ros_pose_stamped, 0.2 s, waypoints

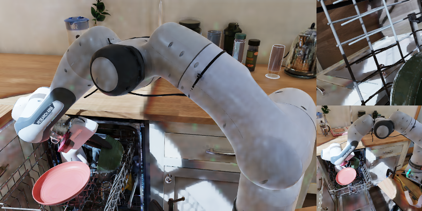R 470 321 -122, -4 -83 -56, 52 45 -72, 11. Camera -340 290 459, 87 -17 -46, -19 -98 0
pose: {position: {x: 0.4703, y: 0.3209, z: -0.1221}, orientation: {x: 0.250, y: 0.846, z: -0.458, w: 0.111}}
gripper: {position: 0.0114}

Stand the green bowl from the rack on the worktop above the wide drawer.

pose: {position: {x: 0.4383, y: 0.3184, z: -0.0531}, orientation: {x: 0.238, y: 0.856, z: -0.449, w: 0.100}}
gripper: {position: 0.0000}
